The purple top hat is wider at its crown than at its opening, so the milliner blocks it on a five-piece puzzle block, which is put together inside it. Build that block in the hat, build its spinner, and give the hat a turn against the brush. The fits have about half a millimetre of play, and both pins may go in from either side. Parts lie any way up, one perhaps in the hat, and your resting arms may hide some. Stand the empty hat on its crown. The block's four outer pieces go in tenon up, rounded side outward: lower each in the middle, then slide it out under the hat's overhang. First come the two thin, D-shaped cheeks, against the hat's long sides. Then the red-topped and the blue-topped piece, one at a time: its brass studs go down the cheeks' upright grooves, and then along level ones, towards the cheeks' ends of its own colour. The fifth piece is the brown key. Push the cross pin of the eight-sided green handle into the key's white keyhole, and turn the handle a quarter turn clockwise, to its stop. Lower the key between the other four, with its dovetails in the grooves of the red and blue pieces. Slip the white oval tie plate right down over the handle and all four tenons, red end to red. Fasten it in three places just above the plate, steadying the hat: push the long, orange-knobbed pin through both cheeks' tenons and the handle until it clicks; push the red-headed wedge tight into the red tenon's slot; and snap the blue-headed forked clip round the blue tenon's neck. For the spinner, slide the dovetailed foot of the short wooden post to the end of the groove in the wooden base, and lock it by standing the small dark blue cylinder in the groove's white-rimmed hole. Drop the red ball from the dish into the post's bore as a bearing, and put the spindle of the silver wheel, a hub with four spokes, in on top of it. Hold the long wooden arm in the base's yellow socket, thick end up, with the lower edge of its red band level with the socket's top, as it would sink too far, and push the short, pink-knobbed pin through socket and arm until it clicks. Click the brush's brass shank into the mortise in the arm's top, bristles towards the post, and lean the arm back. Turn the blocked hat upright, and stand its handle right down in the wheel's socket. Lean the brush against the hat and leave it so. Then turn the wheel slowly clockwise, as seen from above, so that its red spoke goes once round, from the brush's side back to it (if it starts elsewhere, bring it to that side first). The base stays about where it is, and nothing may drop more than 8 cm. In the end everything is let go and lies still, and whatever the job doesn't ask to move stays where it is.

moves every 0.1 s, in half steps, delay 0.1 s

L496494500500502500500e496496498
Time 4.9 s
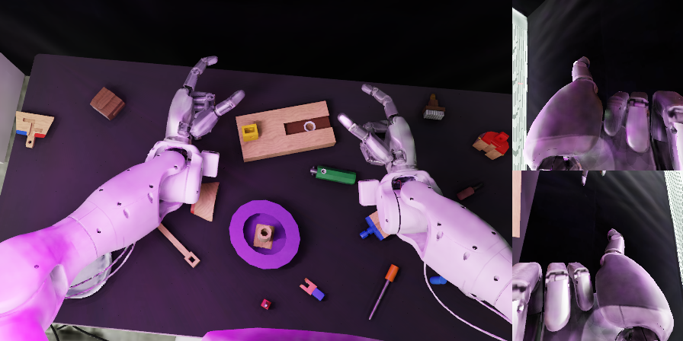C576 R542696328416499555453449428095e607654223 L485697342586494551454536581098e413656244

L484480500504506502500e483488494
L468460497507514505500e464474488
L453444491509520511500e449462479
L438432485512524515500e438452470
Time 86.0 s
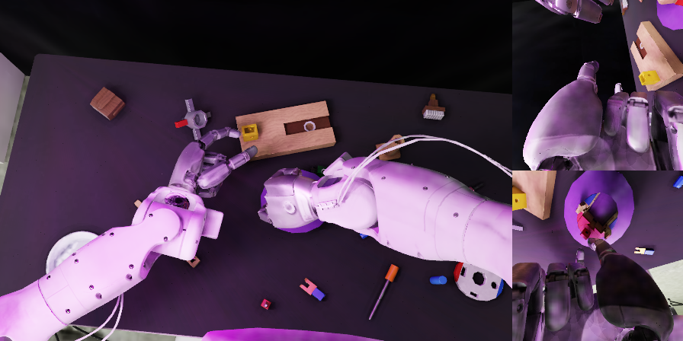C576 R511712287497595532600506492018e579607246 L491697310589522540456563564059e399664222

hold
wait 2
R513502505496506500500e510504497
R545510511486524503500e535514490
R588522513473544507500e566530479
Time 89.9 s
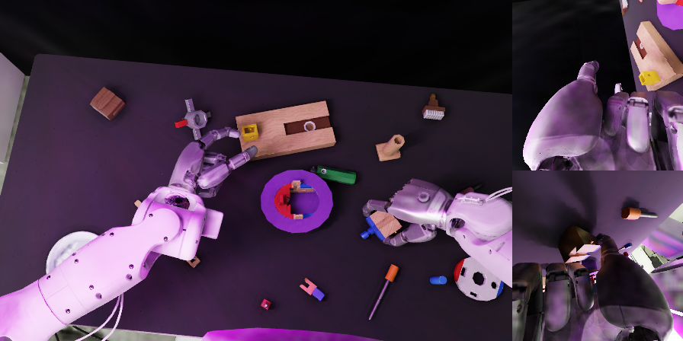C576 R563733278472594479550496414053e613628225 L491697310589522540456563564059e399664222

R500484500
R502478502
R502474500
R500472500
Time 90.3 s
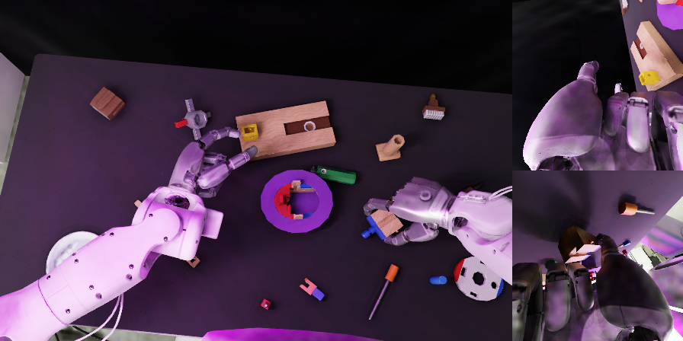C576 R563729278471593479550496414053e614626223 L491697310589522540456563564059e399664222

R500472502
R502472500
R502480500
R502492500
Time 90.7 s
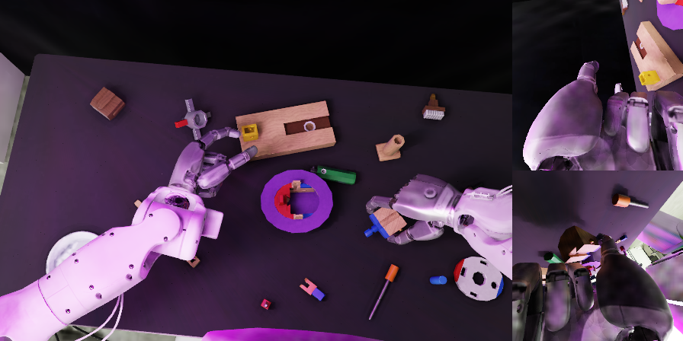C576 R563723278471594479550496414053e615623221 L491697310589522540456563564059e399664222

hold
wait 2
R481492514508500503490e498502502
R433470546526498515490e491510513
R375438576544498531490e484522524
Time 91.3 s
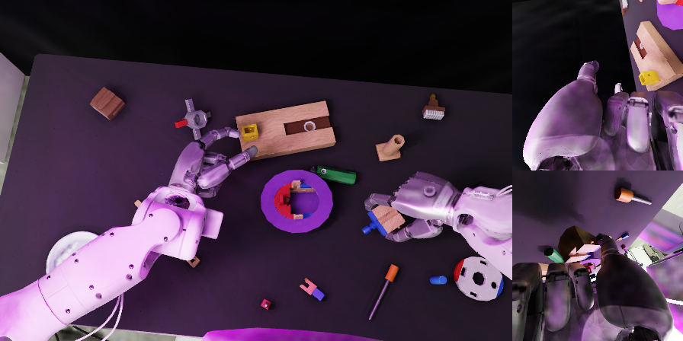C576 R559721281469594484550502414053e615624222 L491697310589522540456563564059e399664222

R342406584551502545490e479530526
R345386571550506551490e479532526
R373388552539506546490e480528522
R423424529524504532490e487518513
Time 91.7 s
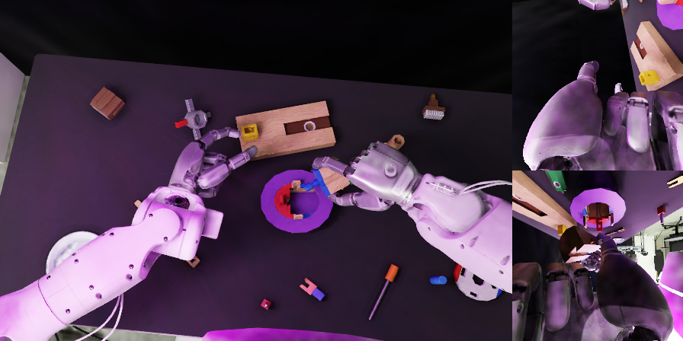C576 R529700297440578517540547421053e611629226 L491697310589522540456563564059e399664222

R471470509509502513490e494508505
R494496501
hold
hold
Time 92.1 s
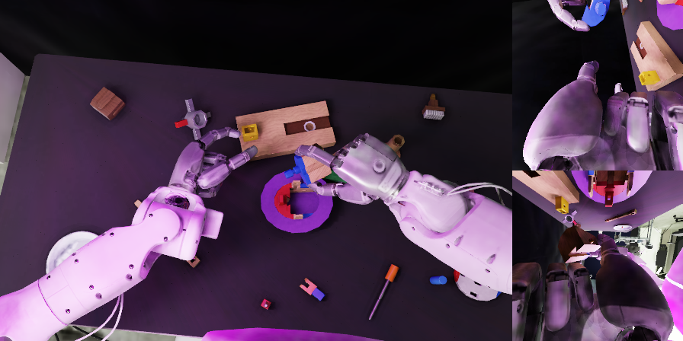C576 R522694299434571523534556424053e610631228 L491697310589522540456563564059e399665221

hold
L535496466493504487500e507516489
L588484406476510464500e519544468
L591480396472510461500e522548461
L543490447486504481500e512524481
L507498491
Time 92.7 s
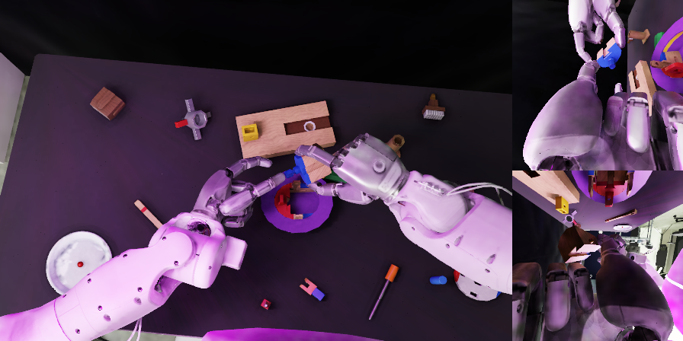C576 R522694300434571523533556424053e610631228 L505694294594508533473578557059e402671216

hold
hold
hold
L506502501500500500467
L510502503500500500467
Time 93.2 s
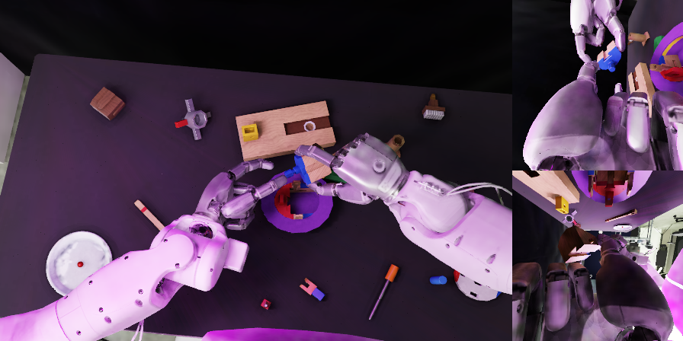C576 R522694300434571524533556425053e610631228 L506694294594508533474578556050e402671216

L513500505500500500488
L511500505
L508502503
L508502503e502492516
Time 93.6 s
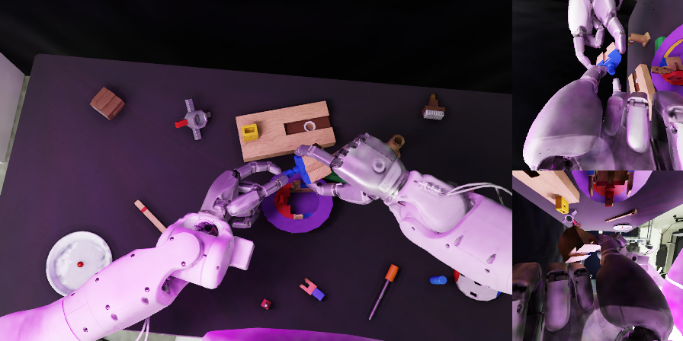C576 R522694300434571524533556425053e610631228 L508694295594508533474578556026e404672218

L508500503e500490518
L502498504
L502500502
L506500501
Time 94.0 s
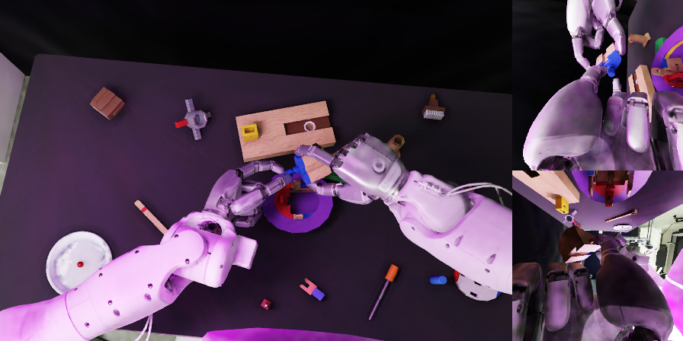C576 R522694300434571524533556425053e610631228 L509694295594508533474578556026e404671220

L506500503
L506502503
L506500501
L506500501
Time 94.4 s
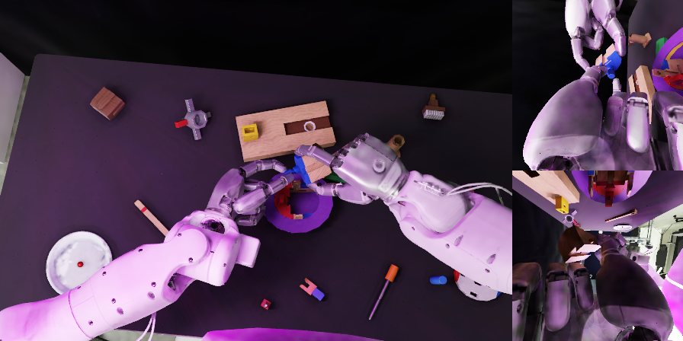C576 R522694300434571524533556425053e610631228 L511694296594508533474578556026e405672221

L506500501e502494514
L508502501e502494514
L506500503
L506500503
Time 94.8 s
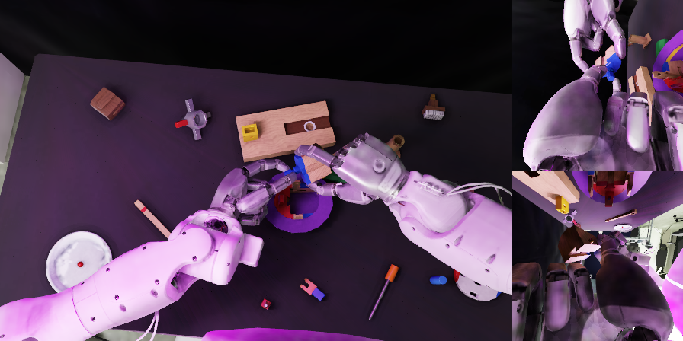C576 R522694300434571524533556425053e610631228 L512695296594508533474578556026e406671223

L502500502498500500473
L500500500498500500473
L500500500500500500493
L500500500500500500493
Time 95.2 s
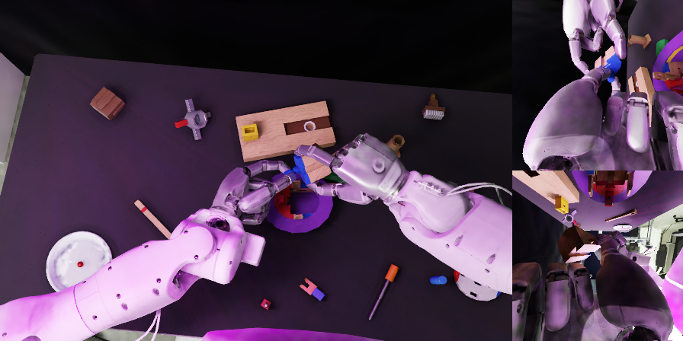C576 R522694299433571523534556425053e610631228 L512695296594508533474579556011e406671223

L500500500500500500493
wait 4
R502500500500500500516
R502500500500500500516
R500500500500500500515
hold
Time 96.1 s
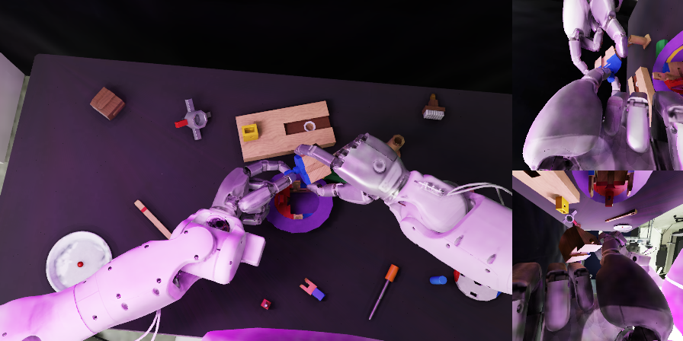C576 R522694300434571524533556425061e610631228 L513695296594508533474579556011e406671223

hold
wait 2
R508490495
R515482492
R516486496
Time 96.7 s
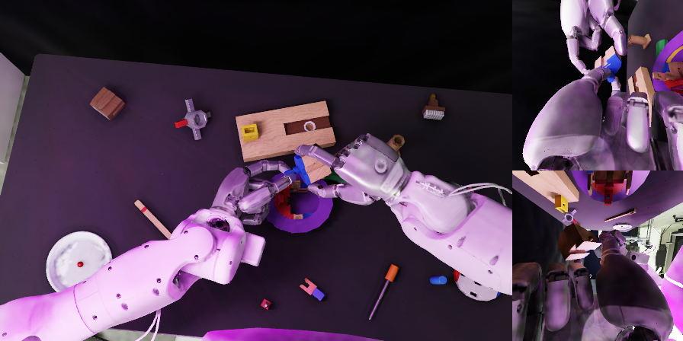C576 R523692299433571523534557425062e611630227 L513695296594508533474579556011e406671223

R516488496
R519484494e520504476
R521482494e521504472
R521482492
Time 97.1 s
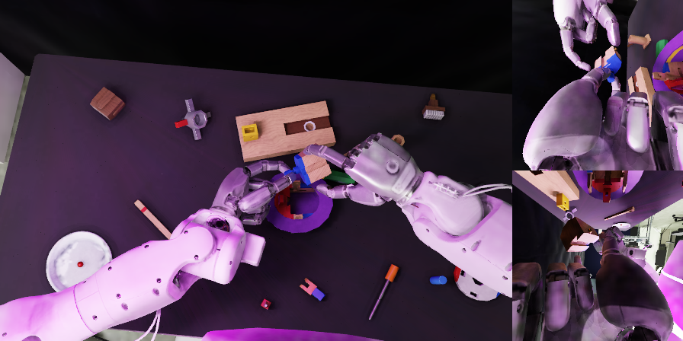C576 R526689298433571523533556425062e614630223 L513695296594508533474579556011e406671223

R513486495
R506494499
hold
hold
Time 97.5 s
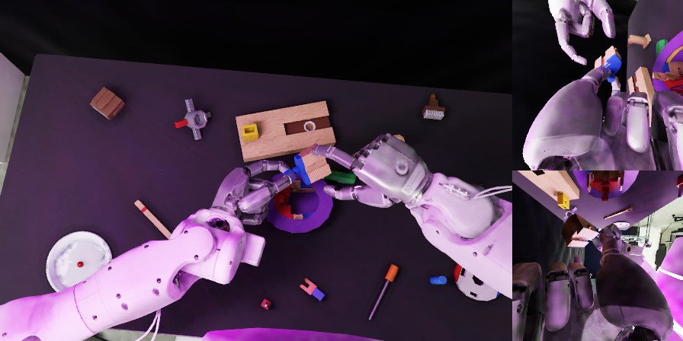C576 R529687297433571523534556425062e617629219 L513695296594508533474579556011e406671223

hold
R519488508502506502500e509500487
R569458527507520507500e529502453
R631424540515536512500e547504412
R677404537522546514500e550502386
R694400523523548510500e541498377
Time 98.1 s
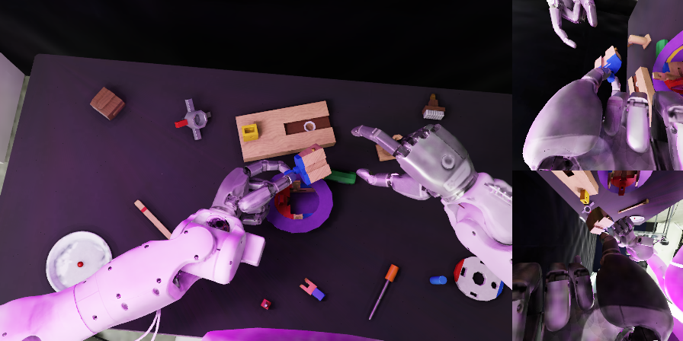C576 R548675303435564541515564425062e622629208 L513695296594508533474579556011e406671223

R673412503519542506500e526496391
R612444494512526503500e514496428
R544478497506510501500e503498474
R508496499
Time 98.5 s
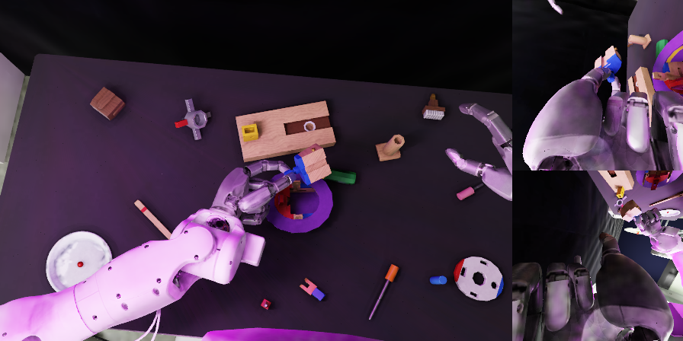C576 R578659304446555564495573432062e628629189 L513695296594508533474579556011e406671223

hold
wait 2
L504494504504502502493e502500504
L519480510516506502493e508496515
L540460516533514505493e518492532
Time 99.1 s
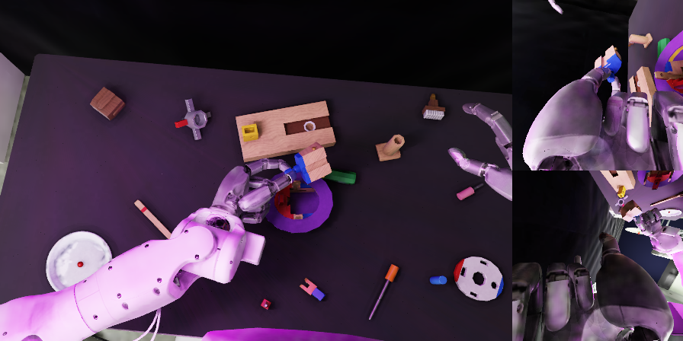C576 R578659304446555564495574432062e628629189 L513694297594508532474577559011e407671224

L560442518549522507493e525486546
L576428512561530509493e530478557
L589420500570538515493e537468566
L597420485576546518493e542458572
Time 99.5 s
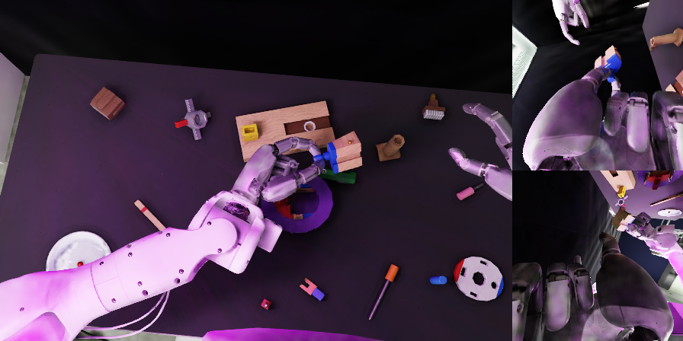C576 R578659304446555564495574432062e628629189 L527681300599505516483546587011e412667234

L601430467583552521493e546446573
L596448453585556525493e548434573
L581470445584560531493e548422567
L560496445583560537493e547414559
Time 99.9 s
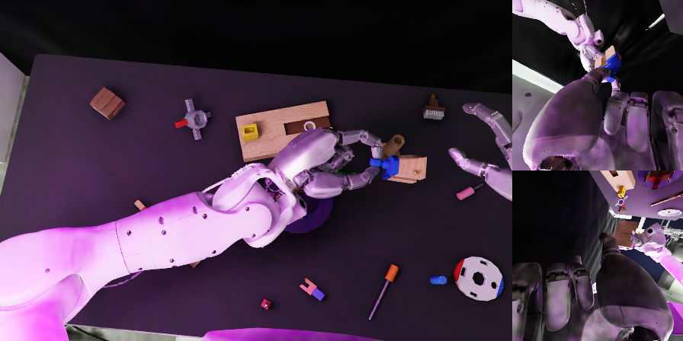C576 R578659304446555564495574432062e628629189 L547669293596522484520486597011e422655249

L537518456577558544493e544410550
L513534474569552547493e540410538
L491540495561546548493e537414528
L475540509551538547493e532422519
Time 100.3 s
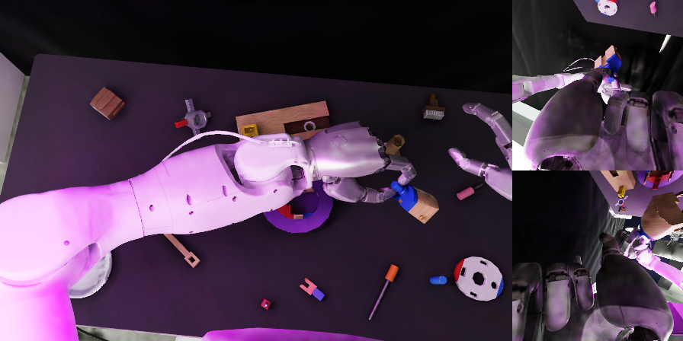C576 R578659304446555564495574432062e628629189 L552675286567569473570455555011e431635259

L468530520541528540493e525434511
L470522523530520531493e519452506
L482512516516510518493e510472503
L492504505505504506493e504490500
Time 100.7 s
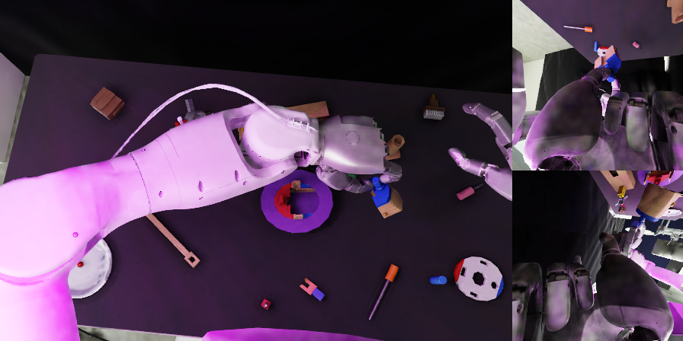C576 R578659304446555564495574432062e628629189 L547679290546587481586462535011e435624262

hold
hold
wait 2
L490518497507504509493e502492500
L463560492525514527493e506472499
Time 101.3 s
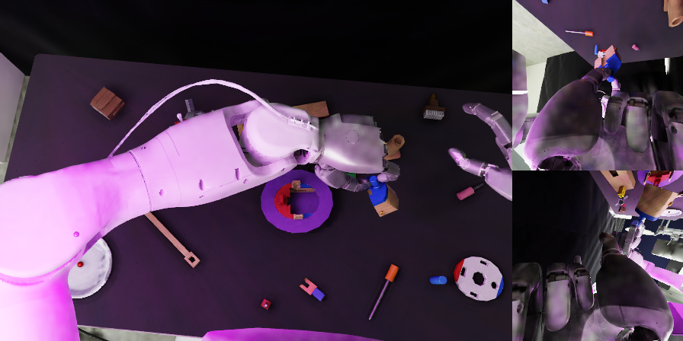C576 R578659304446555564495574432062e628629189 L546680290544588482587464532011e436622262

L425596492541524546493e508452499
L394602503548528555493e510442495
L389584516544526550493e507446493
L421548517528518533493e506464495
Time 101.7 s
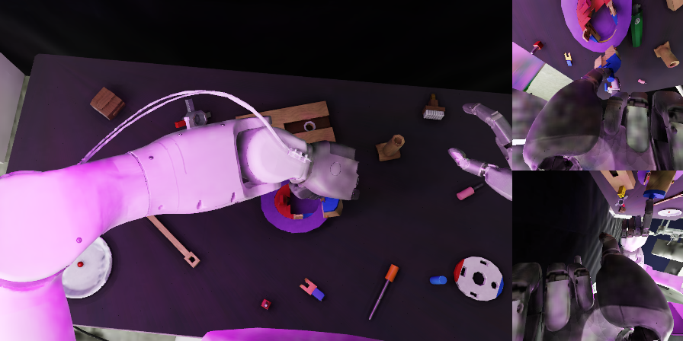C576 R578659304446555564495574432062e628629189 L528699290510599506599489509011e438614261

L469516507511508513493e502484498
L494502501
hold
hold
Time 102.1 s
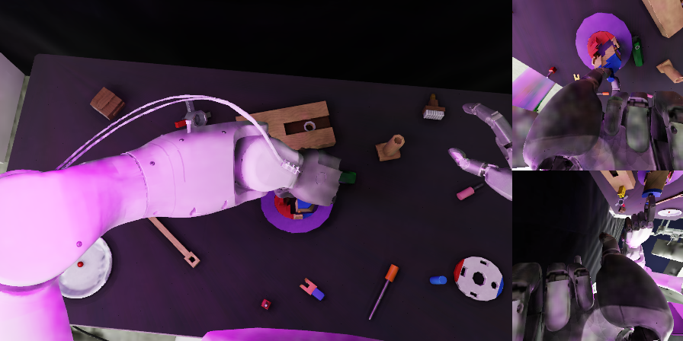C576 R578659304446555564495574432062e628629189 L521703291501599514600498502011e438610261

hold
L498504502
L498506502498498498493
L498506500
L500506500
L500506500
